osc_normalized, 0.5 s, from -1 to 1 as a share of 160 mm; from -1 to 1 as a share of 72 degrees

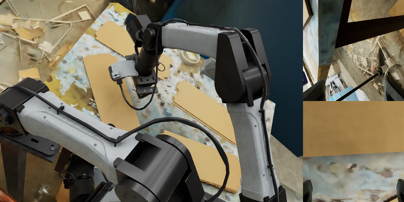R 335 58 43, 9 -11 -99, 81 59 1, 94. L 64 122 -6, 75 28 -60, -57 -20 -80, 64. Camera -211 135 726, 59 -16 -79, 28 -88 39

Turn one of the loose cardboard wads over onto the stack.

[-0.010, 0.011, -0.109, 0.001, 0.001, 0.002, -0.90, -0.001, -0.005, 0.002, 0.000, 0.000, -0.003, -0.31]
